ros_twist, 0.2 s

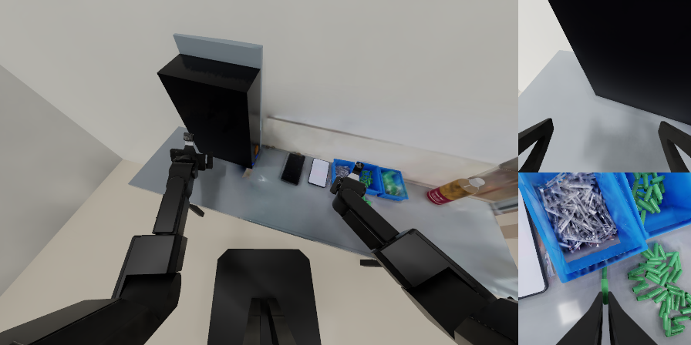R 478 -324 63, 32 -38 -87, -56 -81 15, 5. L 608 288 146, 84 13 -53, 4 -98 -18, 99. Base. Camera 219 27 655, 51 0 -86, 0 -100 0

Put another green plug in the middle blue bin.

right_twist: {linear: {x: 0.056, y: -0.084, z: 0.142}, angular: {x: 0.46, y: -0.07, z: 0.23}}
right_gripper: {position: 0.000}
left_twist: {linear: {x: 0.000, y: 0.000, z: 0.000}, angular: {x: 0.00, y: 0.00, z: 0.00}}
left_gripper: {position: 0.099}
cmd_vel: {linear: {x: 0.000, y: 0.000}, angular: {z: 0.00}}
